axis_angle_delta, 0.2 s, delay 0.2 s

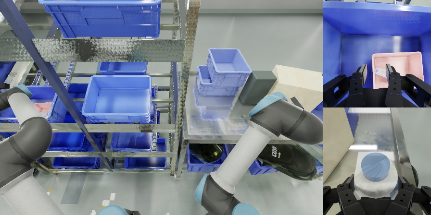R 585 -815 86, 0 -72 -69, -100 0 0, 68. L 612 919 216, 55 -9 -83, -2 -100 10, 35. Camera -74 65 946, 66 0 -75, 0 -100 0

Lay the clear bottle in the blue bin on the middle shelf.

right position: 0.0 0.0 1.1; rotation: -0.61 -0.79 -0.02 0.4; gripper: 2.9
left position: -0.9 0.1 1.8; rotation: 0.34 -0.91 0.23 0.4; gripper: 3.5
